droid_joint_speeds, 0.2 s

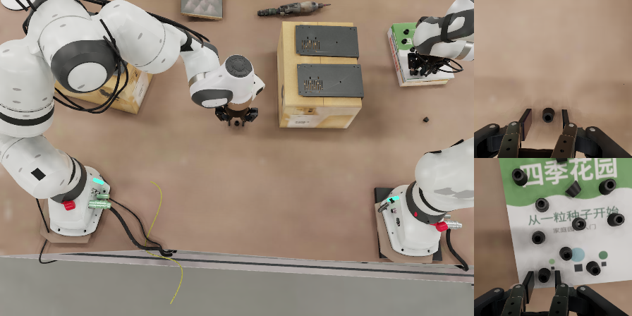R joints -3 11 -4 -142 2 152 -8, 468 -580 68, -1 -1 -100, 2 -100 0, 32. L joints -43 31 -17 -124 20 152 -76, 264 40 15, 0 0 -100, 2 -100 0, 44. Camera -278 22 1205, 33 1 -94, 5 -100 1

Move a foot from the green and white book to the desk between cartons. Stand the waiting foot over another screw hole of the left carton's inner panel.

[0.00, 0.00, 0.00, 0.00, 0.00, 0.00, 0.00, 0.63, 0.01, -0.01, -0.01, -0.01, 0.00, 0.00, 0.00, 0.50]
